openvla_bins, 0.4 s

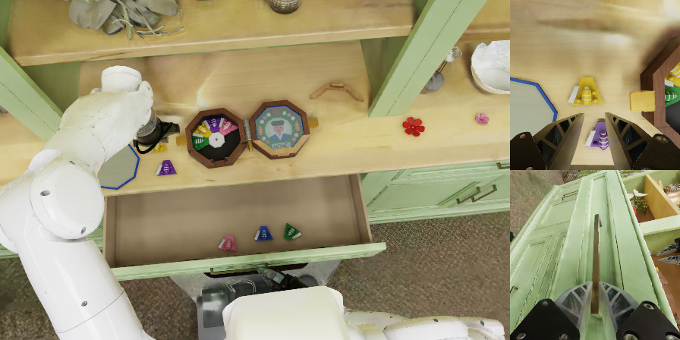R 22 280 1141, -81 -45 37, -3 -60 -80, 9. L -258 -71 1060, -2 22 97, 100 -7 3, 23. Camera 1233, 0 -34 -94

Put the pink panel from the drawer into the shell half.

128 128 128 128 128 128 0 152 155 108 123 130 135 71
